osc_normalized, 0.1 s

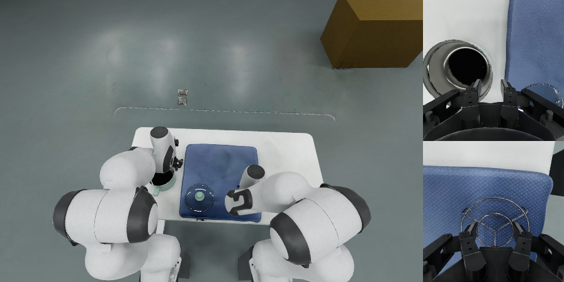R 282 -141 66, 0 2 -100, -100 -1 0, 56. L 405 231 144, 0 0 -100, 1 -100 0, 34. Camera -80 12 1181, 53 2 -84, 3 -100 0

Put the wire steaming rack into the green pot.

[-0.009, 0.000, 0.051, 0.000, 0.000, 0.000, 0.63, -0.010, 0.027, 0.022, -0.009, -0.002, -0.041, 0.21]
